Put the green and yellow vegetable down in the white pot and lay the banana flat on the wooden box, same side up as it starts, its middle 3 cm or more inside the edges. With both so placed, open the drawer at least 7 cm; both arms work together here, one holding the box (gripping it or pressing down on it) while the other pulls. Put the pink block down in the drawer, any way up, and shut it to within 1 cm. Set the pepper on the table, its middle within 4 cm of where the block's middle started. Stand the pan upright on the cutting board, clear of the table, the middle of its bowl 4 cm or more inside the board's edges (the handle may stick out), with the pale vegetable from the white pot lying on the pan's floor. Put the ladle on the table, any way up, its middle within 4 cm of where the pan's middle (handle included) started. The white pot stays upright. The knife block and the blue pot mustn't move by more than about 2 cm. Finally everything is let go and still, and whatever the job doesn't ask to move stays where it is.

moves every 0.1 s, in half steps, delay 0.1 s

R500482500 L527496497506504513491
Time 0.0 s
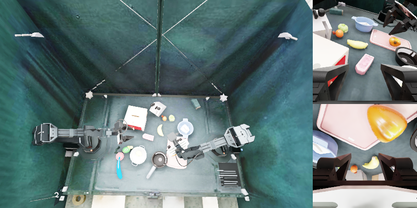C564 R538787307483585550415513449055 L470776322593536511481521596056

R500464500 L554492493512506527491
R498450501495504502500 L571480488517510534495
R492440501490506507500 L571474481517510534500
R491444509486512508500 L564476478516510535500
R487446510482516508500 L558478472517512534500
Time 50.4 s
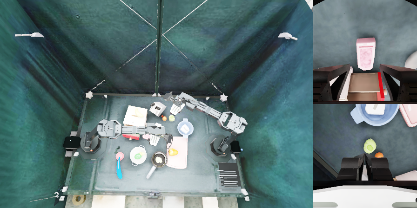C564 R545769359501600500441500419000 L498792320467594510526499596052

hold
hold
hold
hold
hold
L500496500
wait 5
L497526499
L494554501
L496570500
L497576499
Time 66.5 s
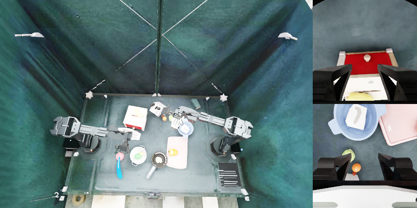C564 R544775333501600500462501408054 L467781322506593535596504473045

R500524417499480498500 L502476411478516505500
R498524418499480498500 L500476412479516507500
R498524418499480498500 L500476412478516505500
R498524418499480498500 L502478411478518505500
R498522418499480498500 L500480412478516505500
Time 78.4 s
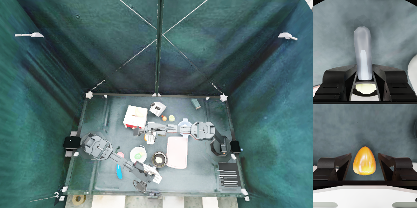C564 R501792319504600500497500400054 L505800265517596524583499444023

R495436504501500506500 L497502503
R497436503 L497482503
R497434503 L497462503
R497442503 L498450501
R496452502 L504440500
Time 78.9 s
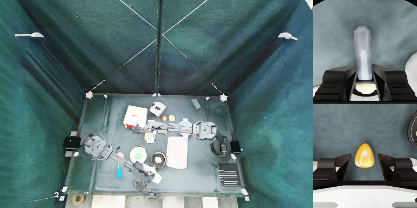C564 R501784319504600500497500400054 L503799266515596525583502444023

R496460502 L509438496498500495490
R496462502501500506500 L510442498498500495490
R497464503501500506500 L511450495498500495490
R497466503501500506500 L512452497497500493490
R497468503 L510456498497502493490
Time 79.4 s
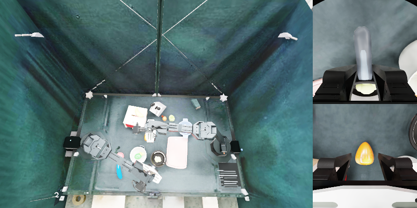C564 R501781319504600500497500400054 L503793266514596525583503445023

R499468503501500506500 L510454498497502493490
R499468503 L510454498497500493490
R497468503501500506500 L510458498498500495490
R496470502501500506500 L510464498498502495490
R497472503 L509468496497502493490
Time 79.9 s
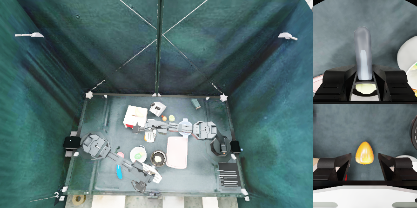C564 R501780319504600500497500400054 L503790266514596526583503444023

R497474503 L510470498497500493490
R497474503 L508470499498500495490
R499476503 L509474500
R498480501 L507478497
R498488501 L506484499
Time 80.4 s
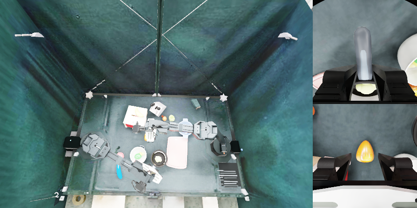C564 R501778320502600500497500400054 L504788265516596525583500444023

R500494500 L503492501
hold
hold
hold
hold
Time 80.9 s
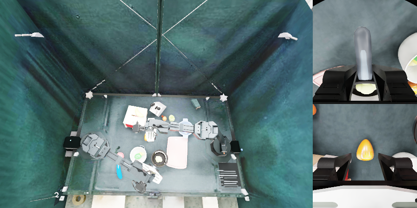C564 R500776320501600500497500400054 L505786265517596524583500444023

hold
L517504514500508500490
L535506530500516500490
L556510547500520500490
L566518558500522500490
L554526548499518503490
L554528546500518504490
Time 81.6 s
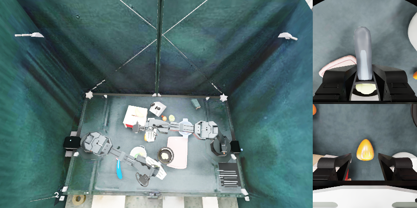C564 R500776320501600500497500400054 L516785274522595520571498430023

L557530544502522504490
L556530543502520504490
L556530547502520504490
L555532545502522504490
L546534539501520502490
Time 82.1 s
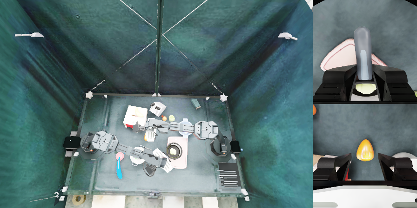C564 R501777320501600500497500400054 L527787283525595517558499419023

L526544523499512503490
L510552508500504504490
L500554500
L495554498501504506490
L491554500501504506490
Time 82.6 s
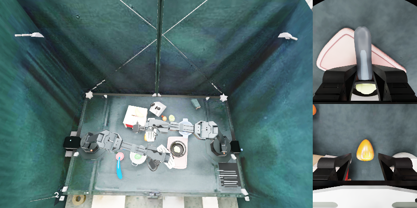C564 R501777320501600500497500400054 L532792286527595515554498416023

L489554500501502508490
L488550499501502508490
L489546500501500508490
L493536499501500506490
L497530499
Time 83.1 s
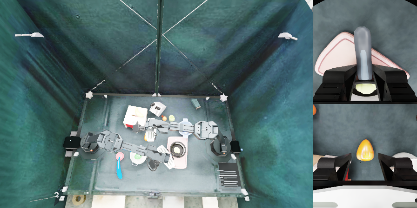C564 R501777320501600500497500400054 L532795286527595515553498415023

L497526499500500504523
L495526498500500504523
L495524498500500504518
L496522500
L496522500
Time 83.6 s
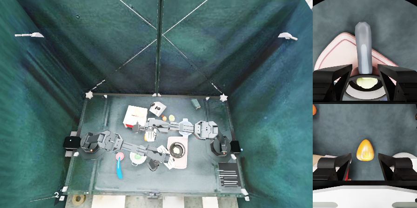C564 R501777320501600500497500400054 L532795286527595515553498415044

L494524501
L496524500
L496516500
L496510500
L498506501
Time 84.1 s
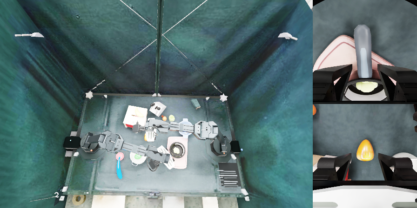C564 R501777320501600500497500400054 L531797286526595515553499415044

L498506501
L498504501
hold
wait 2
L498474501
L498444501
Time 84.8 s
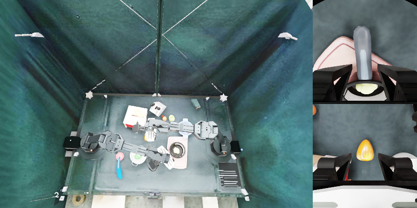C564 R501777320501600500497500400054 L531798286524596515553500415044

L483424497499488498500
L470408492496476495500
L450422485495472494500
L430448481496474495500
L418470480497476497500
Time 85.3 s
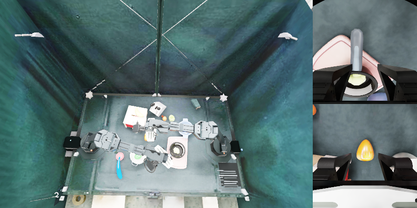C564 R501777320501600500497500400054 L522788286519597518566501425044

L446478483498486496500
L445478485498484496500
L434482484498480496500
L419480481498476496500
L444480483498486496500
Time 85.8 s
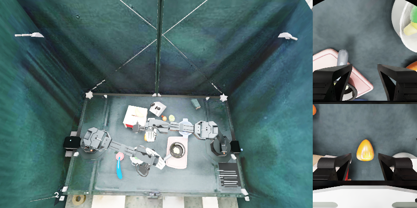C564 R501777320501600500497500400054 L505787283515597520578500438044

L445484485499486498500
L435486487499480498500
L420484483498476496500
L442488484499486498500
L443488486499486498500
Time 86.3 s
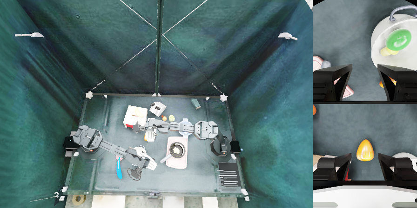C564 R501777320501600500497500400054 L493785281513597522586500449044

L433490488499480498500
L420488483499476498500
L442490484499484498500
L441492487499484498500
L432494489500478500500
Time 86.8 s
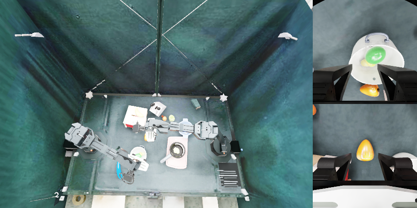C564 R501777320501600500497500400054 L480785279509597524593500463044

L419492486502476499500
L442494484502486499500
L441496487500486500500
L432496489500480500500
L418496484499476498500
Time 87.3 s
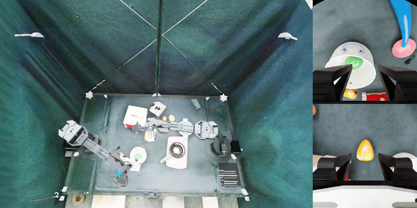C564 R501777320501600500497500400054 L465784278505596526598500478044

L441496485500486500500
L442498489502484499500
L437500491502480499500
L433498486502480499500
L446498487502484499500
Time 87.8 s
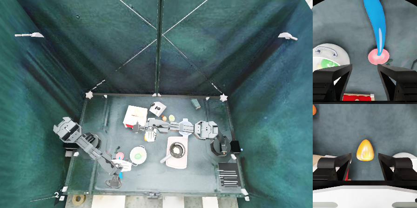C564 R501777320501600500497500400054 L451783275502596527600499494044

L465512491503488501500
L479522496503490501500
L486528498500490500500
L489528496502492499500
L491524495
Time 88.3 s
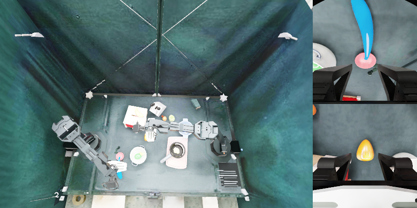C564 R501777320501600500497500400054 L446786274501596528600499503044

L491524495503496501500
L492524497503496503500
L492524497503494501500
L492520497
L494516496
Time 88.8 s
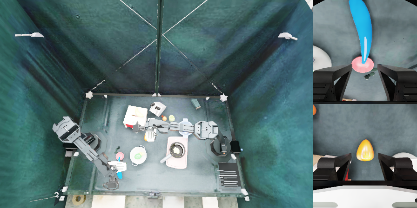C564 R501777320501600500497500400054 L444790274500596528600498506044

L497510497
L497508497
L497506497
L497506497
L499506498
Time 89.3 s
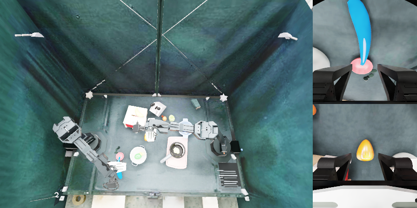C564 R501777320501600500497500400054 L444790274500596529600498506044

hold
hold
hold
hold
L495528504501500502500
L493556508502500504500
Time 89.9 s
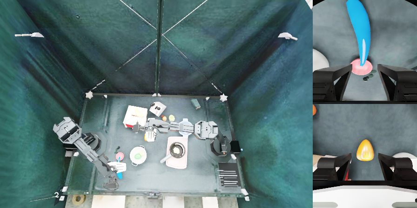C564 R501777320501600500497500400054 L444794274499596529600499506044

L494570507
L497570503
L504542498
L509516496499500498500
L508502499499500498460
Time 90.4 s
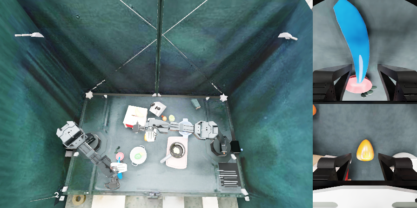C564 R501777320501600500497500400054 L443804274497595530600501506044

L506498499499500498460
L506496499499500498471
L504496500499500498481
L504498500499500498481
L504498500499500498481
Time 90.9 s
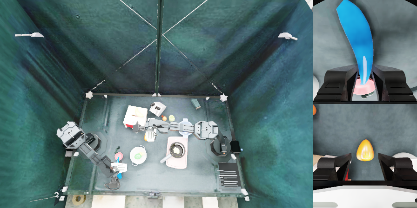C564 R501777320501600500497500400054 L443804274498596530600500506020

L504498500
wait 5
L501478497
L500460500
L502430499
L503408497
L503432497
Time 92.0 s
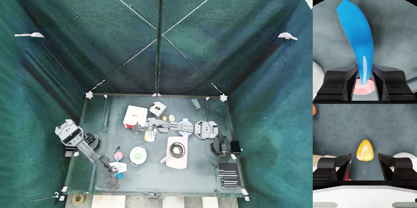C564 R501777320501600500497500400054 L444794274498595530600500506020

L501466497
L501490497
L501494497
hold
hold
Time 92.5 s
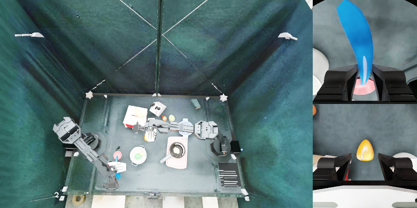C564 R501777320501600500497500400054 L444790274499595530600500506020

hold
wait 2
L512478501
L525454502
L548454505
L568464505
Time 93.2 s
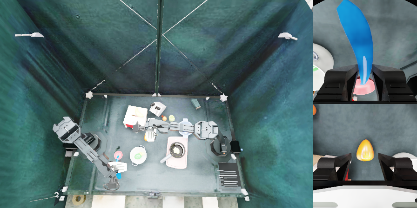C564 R501777320501600500497500400054 L448784274499596529600499506020

L575478506
L578482507
L579482506
L581482505
L553492505
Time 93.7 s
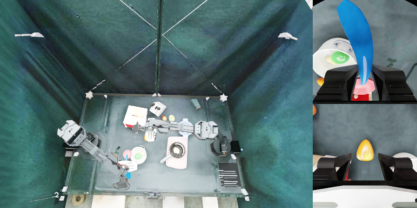C564 R501777320501600500497500400054 L465778274499596528600499506020

L553490505
L564486502
L577484505
L553490505
L553490505
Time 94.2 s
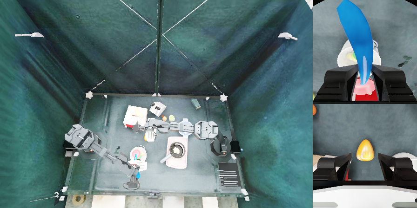C564 R501777320501600500497500400054 L479775275499596528600499506020

L564486502
L579482504
L553490507
L553500505
L567506503
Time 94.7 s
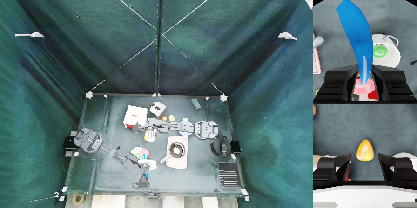C564 R501777320501600500497500400054 L491772275499596528600500506020

L577510505
L560536506
L542560505
L530572499
L517578499
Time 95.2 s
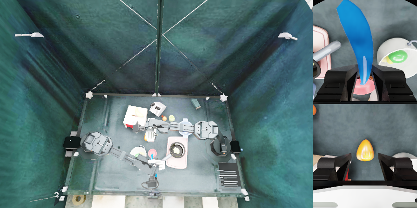C564 R501777320501600500497500400054 L503780275499596528600500506020

L505586502
L497584503
L496562506
L494552505
L493548508
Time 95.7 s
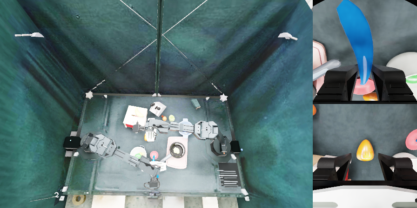C564 R501777320501600500497500400054 L505794275500596528600499505020

L490546507
L491540509503496503490
L490534507504496505490
L489530505
L491526504
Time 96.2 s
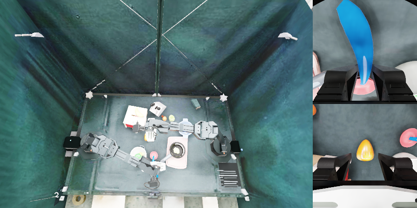C564 R501777320501600500497500400054 L504802276498596529600500506020

L491526504
L491520504
L495512502501500502490
L498504501500500500490
L498502501500500500525
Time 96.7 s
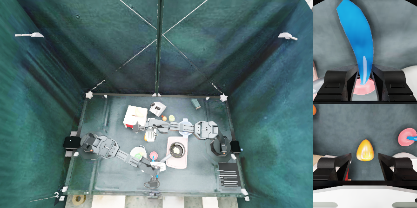C564 R501777320501600500497500400054 L504803276498596529600500506020

L498502501500498500525
L496502502500498500520
hold
hold
L496502502
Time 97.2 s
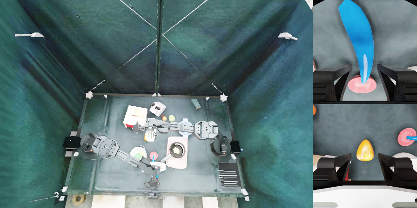C564 R501777320501600500497500400054 L504804275499596529600499506044

L496502502
L496502502
hold
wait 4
L500474500
L500452500
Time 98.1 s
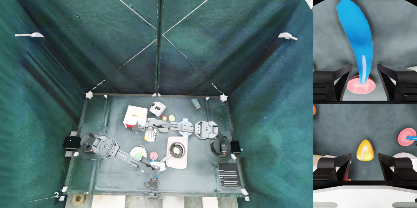C564 R501777320501600500497500400054 L503803276497595530600501507044

L504414498
L507388497
L509372496
L507368497
L507406497
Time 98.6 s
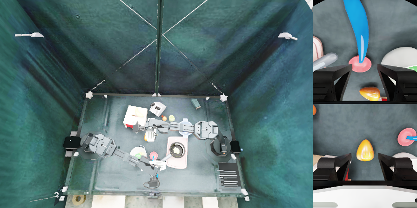C564 R501777320501600500497500400054 L503785276496595530600502507044

L507446497
L505474498
L505480498
L505480498
L505484498
